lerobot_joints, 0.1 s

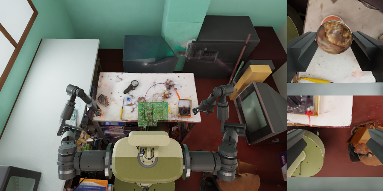R joints -51 60 87 -105 41 139 16, 399 -423 136, 0 0 -100, 0 -100 0, 78. L joints -122 -68 110 -94 141 -109 45, 446 383 62, 6 -14 -99, 94 35 0, 47. Camera -141 26 1375, 49 -1 -87, 1 -100 1
{"right_j1.pos": -51.2, "right_j2.pos": 59.6, "right_j3.pos": 86.7, "right_j4.pos": -104.9, "right_j5.pos": 41.2, "right_j6.pos": 138.6, "right_j7.pos": 15.6, "right_grip.pos": 100, "left_j1.pos": -121.6, "left_j2.pos": -68.0, "left_j3.pos": 110.1, "left_j4.pos": -93.8, "left_j5.pos": 141.1, "left_j6.pos": -109.4, "left_j7.pos": 44.7, "left_grip.pos": 61}

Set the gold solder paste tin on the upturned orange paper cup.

{"right_j1.pos": -51.2, "right_j2.pos": 59.6, "right_j3.pos": 86.7, "right_j4.pos": -104.9, "right_j5.pos": 41.2, "right_j6.pos": 138.6, "right_j7.pos": 15.6, "right_grip.pos": 100, "left_j1.pos": -121.5, "left_j2.pos": -68.0, "left_j3.pos": 109.7, "left_j4.pos": -93.0, "left_j5.pos": 140.8, "left_j6.pos": -109.2, "left_j7.pos": 45.3, "left_grip.pos": 76}
